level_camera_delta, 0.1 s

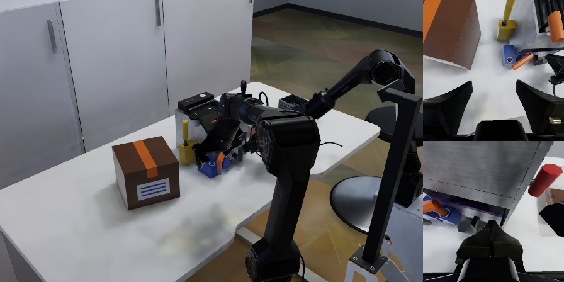R 110 722 1154, -64 66 39, 52 1 85, 0. L 5 632 965, -23 89 39, 79 -6 61, 81. Camera 762, 0 52 86, 100 0 0

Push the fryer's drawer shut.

R519485485502501502500 L515505523496481499501
